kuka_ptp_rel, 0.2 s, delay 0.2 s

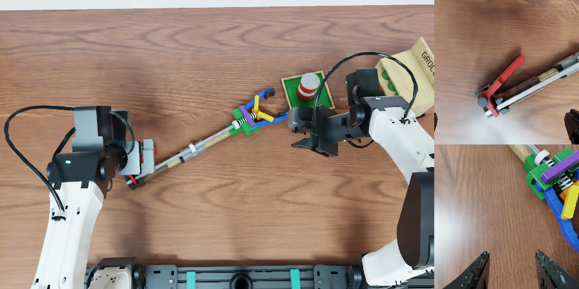R joints 4 99 61 -43 -43 -79, 317 -125 104, 9 67 -73, 99 -10 3, 34. L joints 1 67 51 -51 2 1, 265 257 157, 41 0 -91, 2 -100 1, 93. Camera 22 31 905, 33 3 -94, 0 -100 -4

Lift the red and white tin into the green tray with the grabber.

R: PTP_REL {A1 -0.40, A2 0.18, A3 0.22, A4 -0.52, A5 -0.26, A6 -0.45}
R: GRIP(35.3)
L: GRIP(93.9)
